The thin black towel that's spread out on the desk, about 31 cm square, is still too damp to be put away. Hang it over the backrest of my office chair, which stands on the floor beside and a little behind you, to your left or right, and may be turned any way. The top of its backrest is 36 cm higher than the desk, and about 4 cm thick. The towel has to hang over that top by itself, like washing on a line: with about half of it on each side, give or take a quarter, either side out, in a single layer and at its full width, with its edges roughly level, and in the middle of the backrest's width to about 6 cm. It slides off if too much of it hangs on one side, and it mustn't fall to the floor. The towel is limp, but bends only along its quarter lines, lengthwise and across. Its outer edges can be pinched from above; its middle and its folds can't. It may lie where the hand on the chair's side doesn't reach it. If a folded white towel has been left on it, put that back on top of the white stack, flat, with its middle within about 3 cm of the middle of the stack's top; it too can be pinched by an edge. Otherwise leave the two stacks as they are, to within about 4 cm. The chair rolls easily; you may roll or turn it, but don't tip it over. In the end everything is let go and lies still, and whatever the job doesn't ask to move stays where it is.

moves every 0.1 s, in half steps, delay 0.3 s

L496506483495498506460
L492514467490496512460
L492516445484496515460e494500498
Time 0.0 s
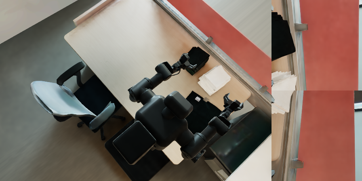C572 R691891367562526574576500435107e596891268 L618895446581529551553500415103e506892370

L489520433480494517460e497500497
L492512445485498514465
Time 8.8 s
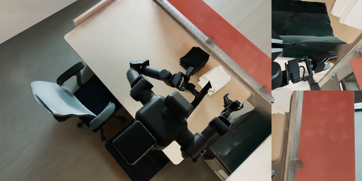C572 R691891367562526574576500435107e596891268 L610859362575557466545419462009e499867412

L494438559478504473491
L493440557477506475491
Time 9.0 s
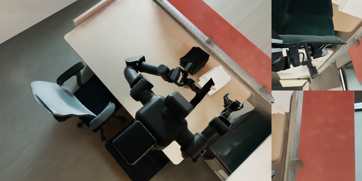C572 R691891367562526574576500435107e596891268 L609852366579547460536412469009e493862414

L495452549482504481491
L497466537488502487491
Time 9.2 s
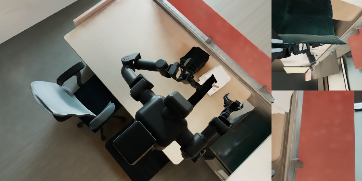C572 R691891367562526574576500435107e596891268 L608843372582532453523405478009e487859414

L498480517494502492491e501512493
L499492507e504512493
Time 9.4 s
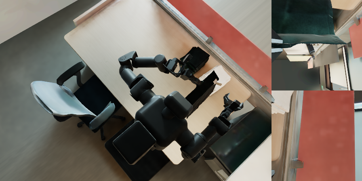C572 R691891367562526574576500435107e596891268 L608840376583525450519403482009e485858414

L498492499
L498494499
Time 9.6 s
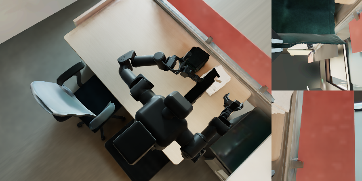C572 R691891367562526574576500435107e596891268 L608838379583522449516403484009e485859414

L500494497
L500494497
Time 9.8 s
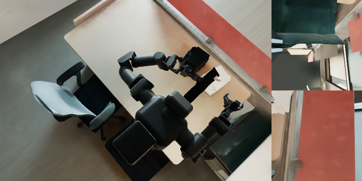C572 R691891367562526574576500435107e596891268 L608838379583521449516402485009e485859413

L500496497
hold
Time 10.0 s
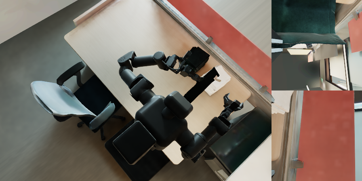C572 R691891367562526574576500435107e596891268 L608838379583521449516402485009e485859413

hold
hold
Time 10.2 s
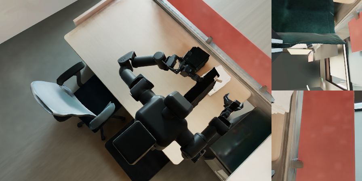C572 R691891367562526574576500435107e596891268 L608838378583521449515402485009e485860413

hold
hold
